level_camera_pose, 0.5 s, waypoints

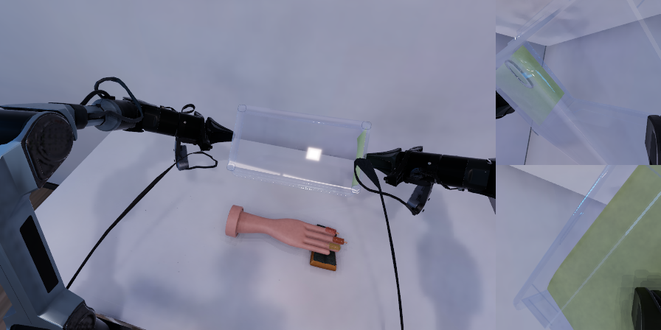R 273 423 402, -69 40 60, -70 -17 -70, 0. L -47 427 484, 89 42 17, -27 19 95, 0. Camera 603, 0 74 67, 100 0 0
R568606351431540560430483430000 L488607371589542517473519595000

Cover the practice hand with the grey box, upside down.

R560600339425539554434446448000 L492601356591540507470555578000
